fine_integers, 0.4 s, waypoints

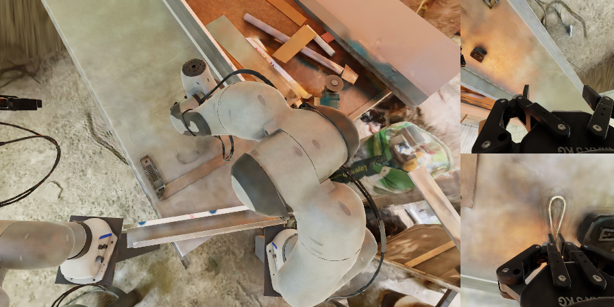R 485 -17 37, 0 0 -100, 61 79 0, 10. L 352 419 380, 47 -1 -88, 4 100 1, 88. Camera 72 -140 955, 28 2 -96, 5 -100 0
48496,-1656,3696,-10152,-29696,-26,998,35193,41914,38049,526,26566,42,8758

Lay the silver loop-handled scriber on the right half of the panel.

45071,-8547,7302,-5389,-30927,-79,8,35193,41914,38047,526,26566,42,8760
